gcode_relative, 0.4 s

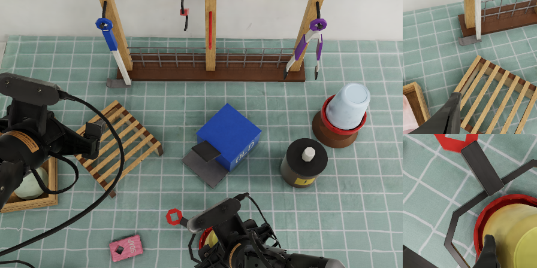R 136 -27 83, 34 21 -92, 53 -85 0, 60. L 288 221 273, 69 -18 -71, -25 -97 0, 95. Camera -4 -1 862, 41 2 -91, 2 -100 -2

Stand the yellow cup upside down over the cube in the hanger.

T1 G91 G1 X-1.5 Y-0.9 Z0.5 A-0.5 B-0.2 C0.3 S46.6
T2 G91 G1 X0.0 Y0.0 Z0.0 A0.0 B0.0 C0.0 S95.6
